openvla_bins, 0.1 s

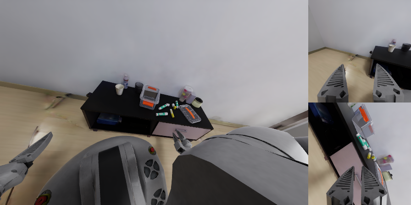R 176 250 706, -17 -35 92, 65 -74 -17, 28. L -474 140 315, -51 -38 77, 85 -13 51, 119. Base. Head -31 47. Camera 873, 28 -70 -66

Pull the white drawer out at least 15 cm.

135 134 132 130 134 121 61 128 128 128 128 128 128 252 128 128 128 128 128
